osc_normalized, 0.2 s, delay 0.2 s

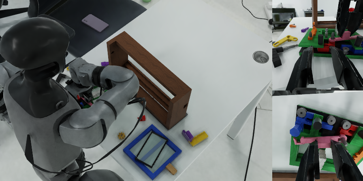R 163 82 47, 1 0 -100, 5 100 0, 20. L 115 156 37, 97 -24 2, -24 -97 0, 28. Camera -168 -475 1054, 40 38 -84, 69 -72 0

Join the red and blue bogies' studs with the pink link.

[-0.015, 0.002, 0.001, 0.003, -0.004, -0.116, 0.57, 0.000, 0.000, 0.000, 0.000, 0.000, 0.000, 0.28]
